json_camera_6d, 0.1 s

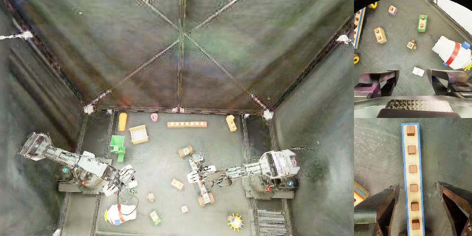R 118 302 1161, -9 13 99, 95 -29 12, 50. L -223 309 976, 27 51 82, -73 66 -17, 51. Camera 1244, 2 -44 -90
{"right": {"position": [0.118, 0.302, 1.161], "rotation": [-0.306, -0.948, 0.093, 0.948, -0.294, 0.123], "gripper": 0.050}, "left": {"position": [-0.223, 0.309, 0.976], "rotation": [0.630, 0.547, -0.552, -0.728, 0.664, -0.173], "gripper": 0.051}}

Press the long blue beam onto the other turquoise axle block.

{"right": {"position": [0.114, 0.297, 1.159], "rotation": [-0.296, -0.951, 0.086, 0.950, -0.283, 0.132], "gripper": 0.051}, "left": {"position": [-0.223, 0.309, 0.976], "rotation": [0.629, 0.547, -0.552, -0.728, 0.664, -0.172], "gripper": 0.052}}
